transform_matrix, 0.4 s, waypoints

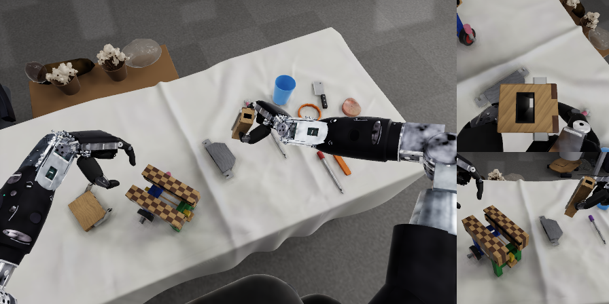R 473 -201 133, 46 47 -76, 84 -51 19, 37, tips 28 11 145, 17 70 142, 2 26 75, -14 30 76, -32 34 79. L 450 105 152, -43 -32 -84, 60 -80 0, 46, tips -16 13 142, -6 82 137, 6 33 70, 22 35 69, 39 39 69. Camera 125 -7 764, 41 -18 -89, -39 -92 1
right matrix: 0.295 0.838 0.459 0.473 0.722 -0.510 0.467 -0.201 0.626 0.193 -0.756 0.133; gripper: 0.037; thumb: 0.028 0.011 0.145; index: 0.017 0.070 0.142; middle: 0.002 0.026 0.075; ring: -0.014 0.030 0.076; little: -0.032 0.034 0.079
left matrix: 0.674 0.597 -0.435 0.450 0.504 -0.802 -0.321 0.105 -0.541 -0.003 -0.841 0.152; gripper: 0.046; thumb: -0.016 0.013 0.142; index: -0.006 0.082 0.137; middle: 0.006 0.033 0.070; ring: 0.022 0.035 0.069; little: 0.039 0.039 0.069

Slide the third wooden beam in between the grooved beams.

right matrix: -0.174 0.812 0.557 0.400 0.720 -0.281 0.634 -0.185 0.671 0.512 -0.536 0.135; gripper: 0.000; thumb: 0.028 0.010 0.145
left matrix: 0.608 0.607 -0.513 0.444 0.469 -0.795 -0.385 0.092 -0.641 -0.006 -0.767 0.114; gripper: 0.058; thumb: -0.016 0.011 0.142; index: -0.006 0.084 0.138
